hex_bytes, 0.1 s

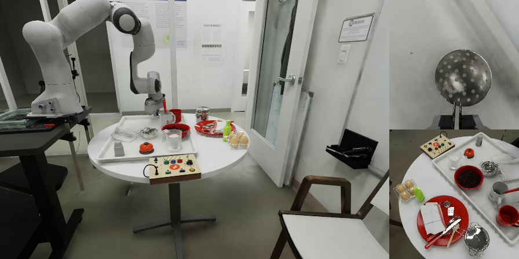R -268 382 1305, 0 100 -1, 41 1 91, 7. Camera 441, 0 35 94, 100 0 0

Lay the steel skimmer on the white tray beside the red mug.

80080283A7F48057DEFFF
